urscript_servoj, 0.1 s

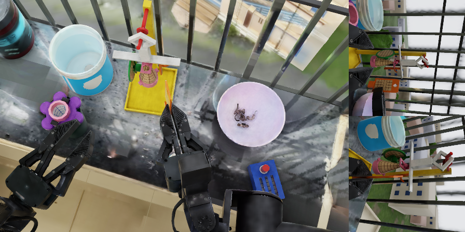R joints -8 -27 64 -116 -29 7 -67, 403 -9 146, 96 2 -30, 1 -100 -4, 3. L joints 2 61 -45 -94 46 -42 -18, 395 167 167, 65 -76 0, -76 -65 3, 33. Camera 174 34 891, 28 -6 -96, -21 -98 0
servoj([-0.1330, -0.4654, 1.1228, -2.0256, -0.5011, 0.1201, -1.1647]) # right
rq_move(248) # right
servoj([0.0387, 1.0573, -0.7833, -1.6383, 0.8071, -0.7373, -0.3173]) # left
rq_move(173) # left

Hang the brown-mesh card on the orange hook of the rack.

servoj([-0.1477, -0.4218, 1.1089, -1.9586, -0.4637, 0.1450, -1.2263]) # right
rq_move(255) # right
rq_move(172) # left
